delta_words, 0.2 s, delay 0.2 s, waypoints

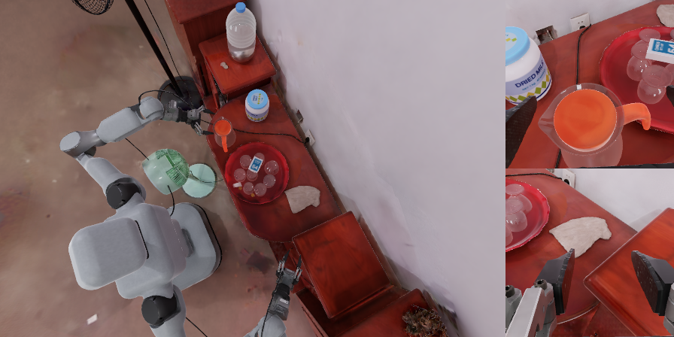R 179 1071 -120, 39 52 76, 92 -14 -38, 50. L -187 1104 493, 84 55 0, -1 1 -100, 100. Camera 1366, 0 97 23, 100 0 0

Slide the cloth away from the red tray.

R right 10 down 60 away 110 tipnear 11 ccw 11 tipleft 2 close 1
